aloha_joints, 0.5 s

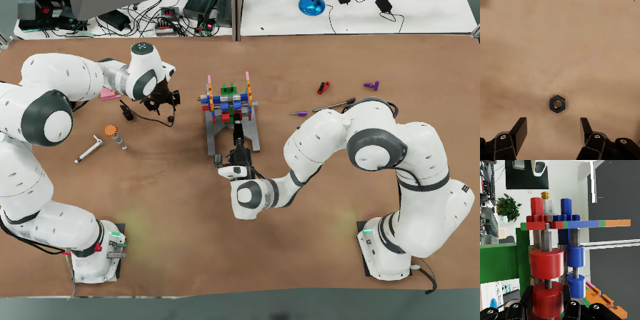R joints 41 44 38 -121 -130 64 57, 382 11 235, 96 9 27, -27 -3 96, 38. L joints -14 20 -10 -123 4 141 -41, 519 307 79, -1 0 -100, 27 -96 0, 60. Camera -177 3 1172, 39 0 -92, -1 -100 0
[-0.249, 0.350, -0.176, -2.152, 0.069, 2.456, -0.716, 0.71, 0.721, 0.768, 0.661, -2.114, -2.275, 1.117, 1.003, 0.44]

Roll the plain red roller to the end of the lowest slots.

[-0.249, 0.350, -0.176, -2.152, 0.069, 2.456, -0.716, 0.71, 0.720, 0.776, 0.652, -2.100, -2.286, 1.125, 0.998, 0.00]
